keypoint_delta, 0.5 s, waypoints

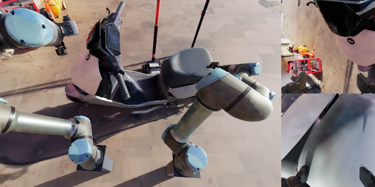R 525 829 736, -41 70 58, -64 -68 36, 88. L -337 358 512, -30 59 75, 23 81 -54, 88. Camera 1568, -1 84 54, 100 1 0

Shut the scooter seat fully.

R509514505485496502496497497 L500500500
